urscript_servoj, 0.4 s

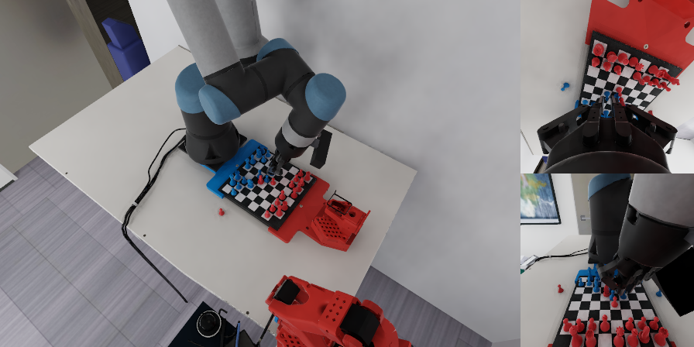R joints -198 -106 156 -125 -102 -35, 185 28 57, -31 -11 -94, 32 -95 1, 16. Camera 434 -363 720, -33 44 -83, 81 58 -1
servoj([-3.4585, -1.8442, 2.7235, -2.1820, -1.7728, -0.6111])
rq_move(208)

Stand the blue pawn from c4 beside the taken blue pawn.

servoj([-3.4539, -1.8331, 2.7161, -2.1716, -1.7735, -0.6060])
rq_move(255)
